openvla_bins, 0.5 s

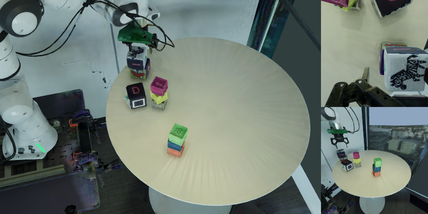R -86 -244 1436, 2 57 82, -98 -16 13, 88. Camera 1216, 0 -58 -81

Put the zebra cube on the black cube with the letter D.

120 118 137 127 126 124 254
